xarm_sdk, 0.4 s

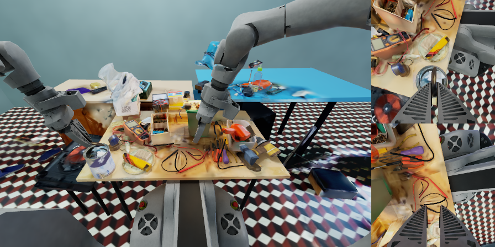R 242 -28 179, 7 25 -97, -97 25 -1, 30. L 208 412 179, 8 -25 -97, -95 -30 0, 12. Base. Camera -238 24 596, 81 -1 -58, -1 -100 1
right.set_servo_cartesian([241.7, -27.7, 179.2, -179.7, 14.8, -104.3])
right.set_gripper_position(212)
left.set_servo_cartesian([208.4, 412.2, 178.9, -180.0, -15.2, -72.5])
left.set_gripper_position(88)
base.move(0.0, 0.0, 0.0)

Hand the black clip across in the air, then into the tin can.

right.set_servo_cartesian([241.5, -27.8, 179.0, -179.7, 14.8, -104.3])
right.set_gripper_position(221)
left.set_servo_cartesian([201.2, 424.4, 175.6, -180.2, -14.7, -71.2])
left.set_gripper_position(41)
